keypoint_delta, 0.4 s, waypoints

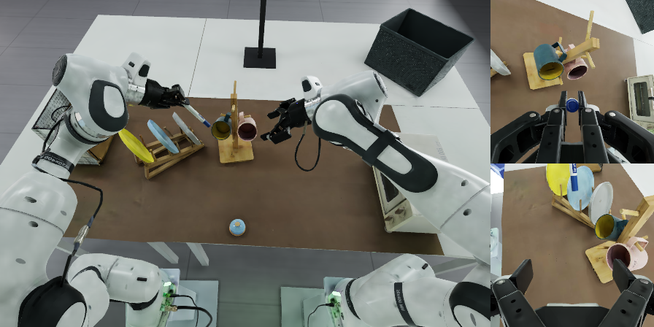R 67 631 529, -70 68 19, 27 1 96, 88. L -191 591 597, 55 71 45, 82 -57 -9, 15. Camera 1020, 0 85 53, 100 -1 0

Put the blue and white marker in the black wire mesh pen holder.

R508498491506509506512506504 L448486500453526514474505506
